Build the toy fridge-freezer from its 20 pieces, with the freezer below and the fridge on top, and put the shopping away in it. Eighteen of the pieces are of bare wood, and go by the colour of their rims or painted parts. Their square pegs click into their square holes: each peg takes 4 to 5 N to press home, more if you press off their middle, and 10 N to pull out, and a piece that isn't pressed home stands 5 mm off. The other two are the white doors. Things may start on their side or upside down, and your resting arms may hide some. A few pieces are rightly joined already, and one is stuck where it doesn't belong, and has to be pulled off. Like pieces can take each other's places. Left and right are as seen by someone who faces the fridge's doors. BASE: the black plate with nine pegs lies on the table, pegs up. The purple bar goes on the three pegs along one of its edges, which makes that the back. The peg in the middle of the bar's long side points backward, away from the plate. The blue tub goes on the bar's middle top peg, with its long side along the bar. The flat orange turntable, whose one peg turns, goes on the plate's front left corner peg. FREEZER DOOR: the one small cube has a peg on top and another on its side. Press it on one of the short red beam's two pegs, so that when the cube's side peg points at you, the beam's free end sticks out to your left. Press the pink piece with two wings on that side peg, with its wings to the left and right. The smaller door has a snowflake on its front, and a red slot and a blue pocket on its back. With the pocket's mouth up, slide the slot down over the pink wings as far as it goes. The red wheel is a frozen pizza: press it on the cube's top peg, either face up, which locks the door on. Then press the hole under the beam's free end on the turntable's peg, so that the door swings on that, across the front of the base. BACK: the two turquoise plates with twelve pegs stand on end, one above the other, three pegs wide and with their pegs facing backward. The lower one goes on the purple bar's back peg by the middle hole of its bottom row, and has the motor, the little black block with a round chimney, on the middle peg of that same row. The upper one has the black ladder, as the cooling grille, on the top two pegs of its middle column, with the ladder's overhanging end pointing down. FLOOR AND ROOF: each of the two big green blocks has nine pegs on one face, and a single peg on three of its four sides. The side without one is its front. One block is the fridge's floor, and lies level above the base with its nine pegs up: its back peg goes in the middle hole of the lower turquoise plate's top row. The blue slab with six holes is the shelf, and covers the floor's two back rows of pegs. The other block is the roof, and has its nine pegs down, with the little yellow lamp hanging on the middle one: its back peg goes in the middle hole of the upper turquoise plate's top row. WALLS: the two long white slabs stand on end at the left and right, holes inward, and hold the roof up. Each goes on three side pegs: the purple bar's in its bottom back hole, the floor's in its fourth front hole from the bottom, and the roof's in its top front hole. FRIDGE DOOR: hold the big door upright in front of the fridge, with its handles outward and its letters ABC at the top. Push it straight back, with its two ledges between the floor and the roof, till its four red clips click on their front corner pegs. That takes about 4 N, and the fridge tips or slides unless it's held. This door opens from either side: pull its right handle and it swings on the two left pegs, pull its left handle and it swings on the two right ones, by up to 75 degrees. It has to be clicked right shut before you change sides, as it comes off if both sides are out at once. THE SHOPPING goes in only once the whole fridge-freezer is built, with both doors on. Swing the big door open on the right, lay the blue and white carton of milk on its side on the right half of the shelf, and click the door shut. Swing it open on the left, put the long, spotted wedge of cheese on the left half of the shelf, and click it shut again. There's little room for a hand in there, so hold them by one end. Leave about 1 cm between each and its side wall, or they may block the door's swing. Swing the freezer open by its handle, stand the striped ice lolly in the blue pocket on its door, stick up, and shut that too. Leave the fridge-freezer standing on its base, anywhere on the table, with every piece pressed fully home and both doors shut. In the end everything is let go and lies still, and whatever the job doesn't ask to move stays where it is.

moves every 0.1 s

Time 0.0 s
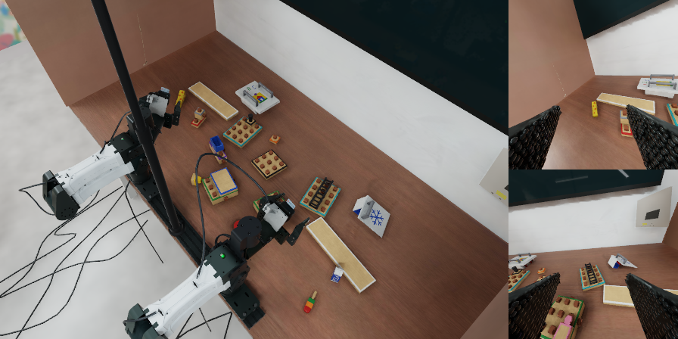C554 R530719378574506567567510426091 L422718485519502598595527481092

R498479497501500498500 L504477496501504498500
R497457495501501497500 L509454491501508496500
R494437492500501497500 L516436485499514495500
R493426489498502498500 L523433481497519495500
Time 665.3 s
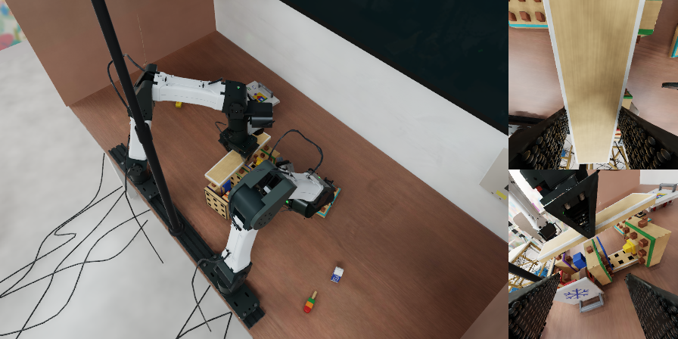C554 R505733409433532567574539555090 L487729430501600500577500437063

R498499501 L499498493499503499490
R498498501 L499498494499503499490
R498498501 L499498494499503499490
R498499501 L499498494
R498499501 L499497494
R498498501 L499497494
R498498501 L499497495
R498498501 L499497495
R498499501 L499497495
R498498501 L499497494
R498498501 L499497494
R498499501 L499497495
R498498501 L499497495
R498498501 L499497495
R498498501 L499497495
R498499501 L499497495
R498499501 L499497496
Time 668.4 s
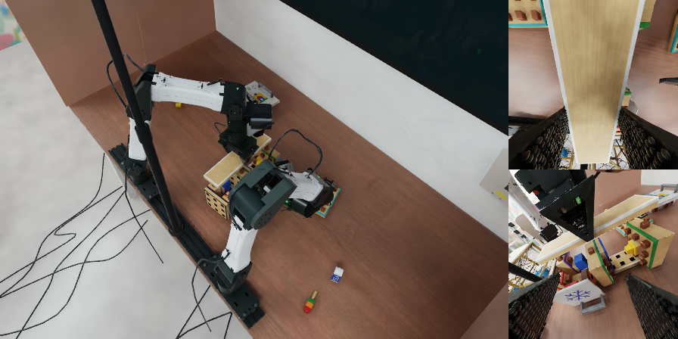C554 R504733410432531567573540555090 L487729428501600500576499435063

hold
hold
L502503501499499499490
L504505502499498498490
L503508500
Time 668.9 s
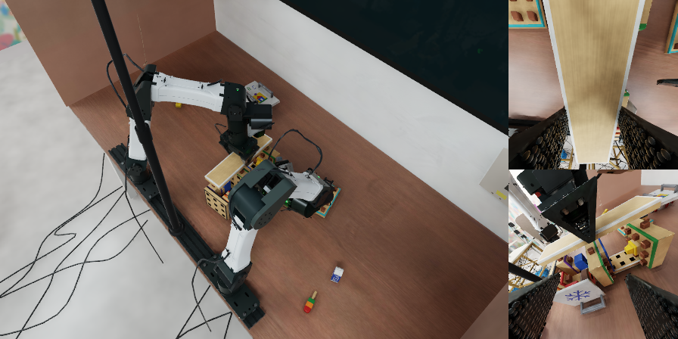C554 R504733410432531567573540555090 L488730428503600499576497435063

L501508499
L500508499500499501490
L500508499
L501510499
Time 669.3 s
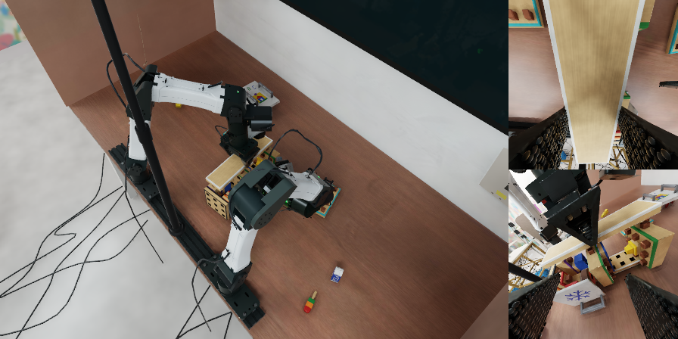C554 R504733410432531567573540555090 L489731428504600499576497435063

L500508499
L500505498
L500504498
L500504499
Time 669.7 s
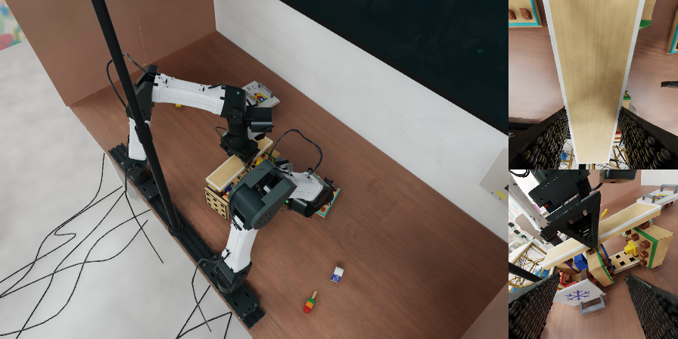C554 R505733410432531567573540556090 L489732427504600499575497434063

L500504499
L500504499
L500504499
L500504500
L500504500
L500504500
L500504500
L500503500
L500503500
L500503500
L500503500
L500503500
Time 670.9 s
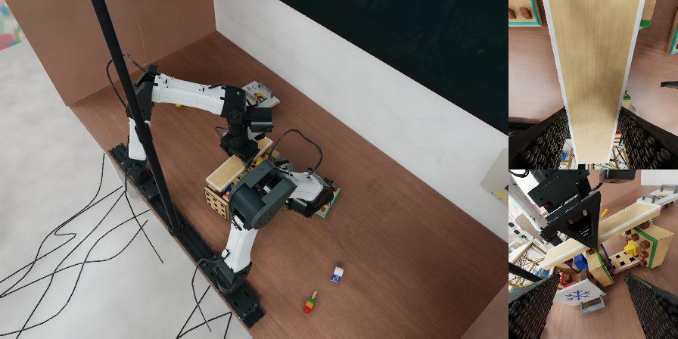C554 R505733410432531567573540556090 L489732427504600499576497435063

L500503500
L500503500
L500503500
L500503500
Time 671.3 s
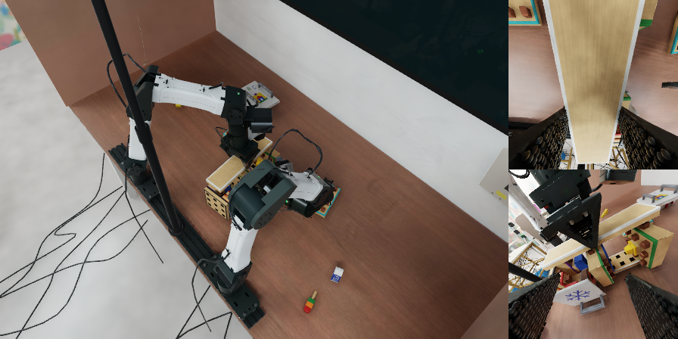C554 R505733410432531567573540556090 L489733427503600499576497435063

L501502500
hold
hold
hold
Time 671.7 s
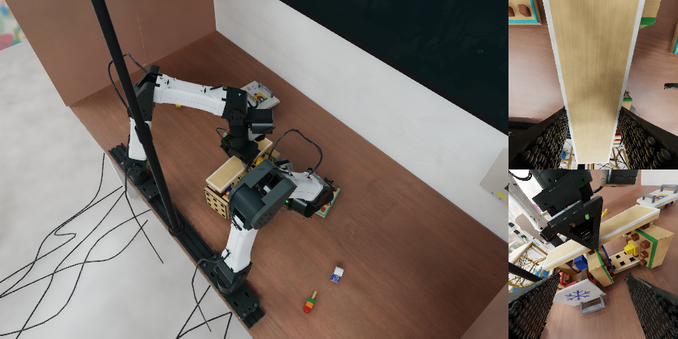C554 R505733410432531567573540556090 L489733427502600499576497435063

hold
L500501501
L500503503500499500490
L500504501
L500504500
L499505500
L499505500
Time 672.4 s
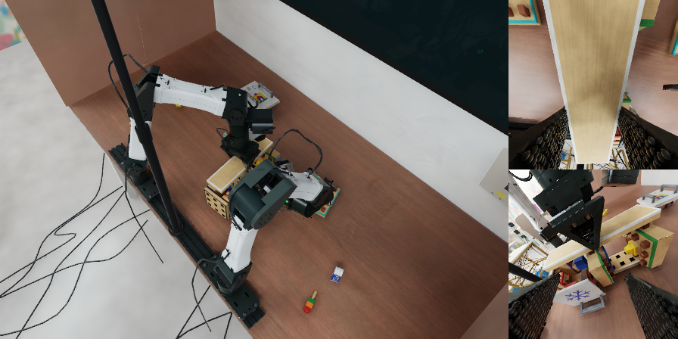C554 R505733410432531567573540556090 L489733427503600499577497436063

L498505499499500501490
L498505498
L498505499
L498504499
L498504500
L499505502501500501490
L499505501
L498505500
L498504498499500501490
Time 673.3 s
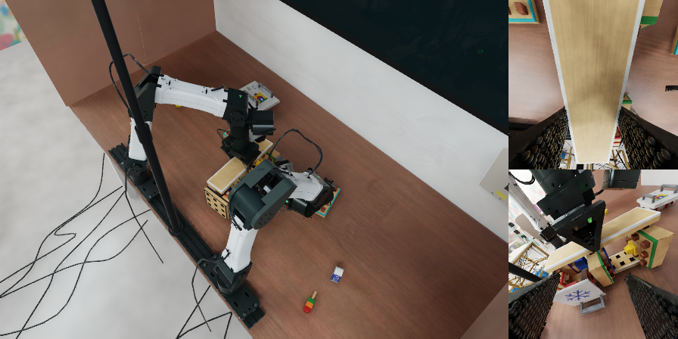C554 R505733410432531567573540556090 L489734427502600499577497436063

L498504498
L498504500
L499504503501500500490
L498505502
L498505501
L498505501
L498505501
L498505501
L498505501
L498505501
L498505501
L498505501
L498505501
L497502508502499501490
L496499516505498500490
L496499515505498500490
L496499514505499500490
L497499514505499500490
L498498515505498499490
L496499512505499500490
L493499508504500501490
L494499509504500501490
L494500509504500501490
L496499513505499500490
L498498516506498499490
L498498516506498499490
L498498516506498499490
L498498516506499499490
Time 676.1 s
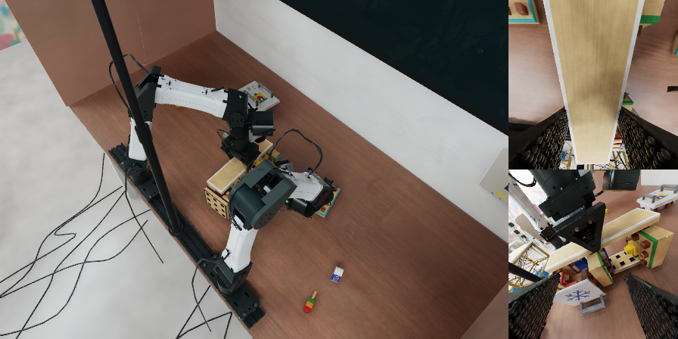C554 R505733410432531567573540556090 L489735427502600499576498435063

L496497512504499500490
L495497509504499501490
L494497508503499501490
L496496511504499501490
L497496514505498500490
L498496514505498500490
L497496513505498500490
L497496513505498500490
L498496513505498500490
L497496513505498500490
L497496513505498500490
L497496513505498500490
L497496513505498500490
L497496514505498500490
L498496513505498500490
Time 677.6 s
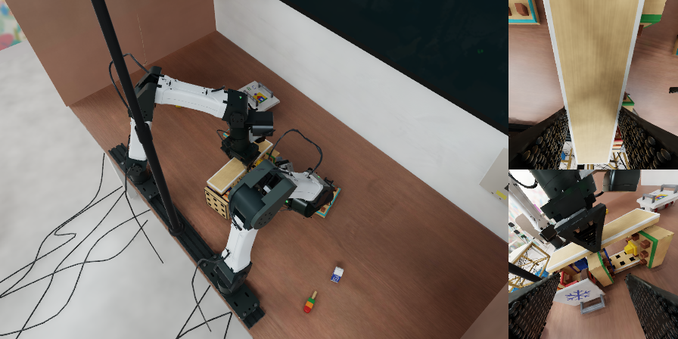C554 R505733410432531567573540556090 L489735427502600500576498435063

L498496512504499500490
L498496511504499500490
L498496511503499499490
L498496511503499499490
L498496510503499500490
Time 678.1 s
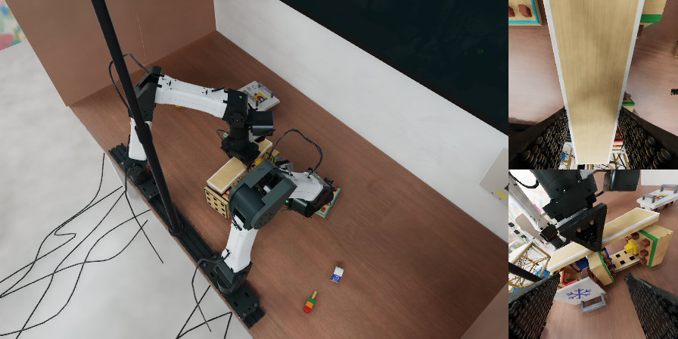C554 R505733410432531567573540556090 L489735428502600501577499436063

L498496510503499500490
L499496509503499499490
L499496509503499499490
L496509506501499502490
L493521503499500505490
L490524504499500507490
